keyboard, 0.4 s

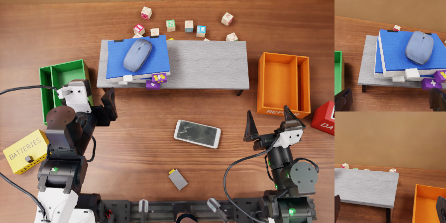R 250 699 224, -14 1 99, 99 1 14, 95. L -194 681 275, 15 40 90, 97 -21 -7, 79. Camera 902, -2 95 31, 100 2 0

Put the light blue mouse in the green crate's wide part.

L> d26 w41 k7 e6 j6 x1
